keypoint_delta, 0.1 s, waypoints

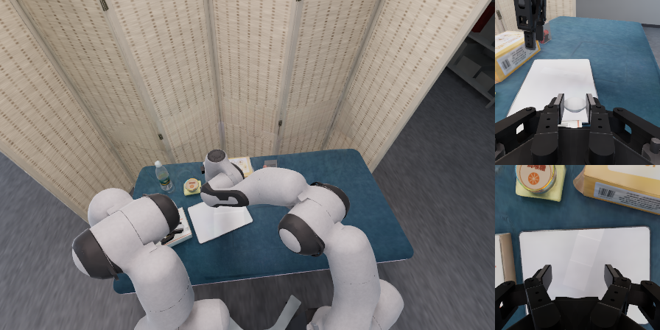R -159 984 611, -13 99 10, 92 9 39, 65. L -308 987 440, 83 43 36, 39 0 -92, 26. Camera 1121, 0 78 63, 100 0 0

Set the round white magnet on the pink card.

R475516522504504505511497511 L460498513489506514512506467
